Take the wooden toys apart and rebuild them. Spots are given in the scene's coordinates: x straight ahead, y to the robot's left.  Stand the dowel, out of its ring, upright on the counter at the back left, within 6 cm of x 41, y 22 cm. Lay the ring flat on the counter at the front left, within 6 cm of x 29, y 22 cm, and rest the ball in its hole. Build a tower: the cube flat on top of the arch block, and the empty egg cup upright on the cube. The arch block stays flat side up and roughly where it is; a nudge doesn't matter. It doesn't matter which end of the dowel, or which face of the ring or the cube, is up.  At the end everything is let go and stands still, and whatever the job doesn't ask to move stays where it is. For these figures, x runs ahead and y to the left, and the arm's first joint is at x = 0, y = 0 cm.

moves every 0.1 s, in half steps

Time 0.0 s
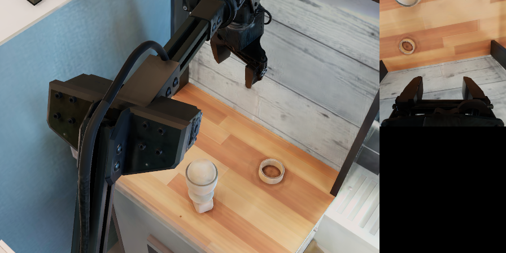C552 R521618367512598516434496575056

R516518485494496503500
R527532471491490508500
R547558455486486511500
R559578445484486513500
R558596447486488511500
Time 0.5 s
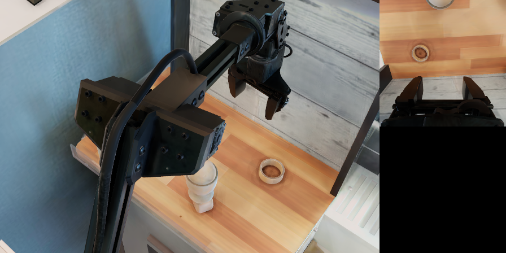C552 R530630359505600507425499566056

R550606452489490508500
R534600463491494506500
R522592474493498505500
R513568483
R512548486
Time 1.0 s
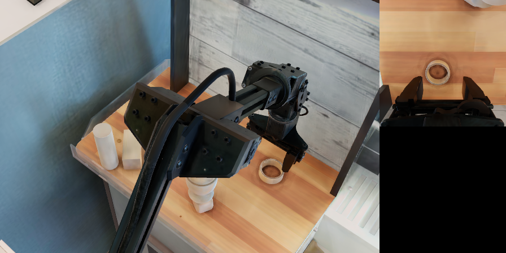C552 R537652352501600501422500563056

R508528490
R509516492
R505506495
hold
hold
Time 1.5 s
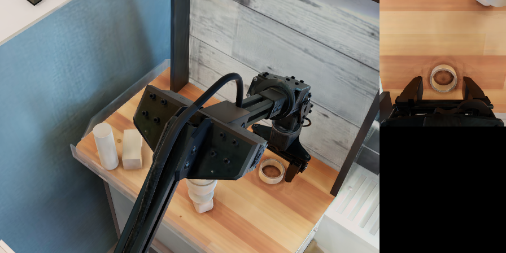C552 R538655350501600501422500563056

R500496502
hold
R495508507
R490520512502498500500
R487524508500498500495
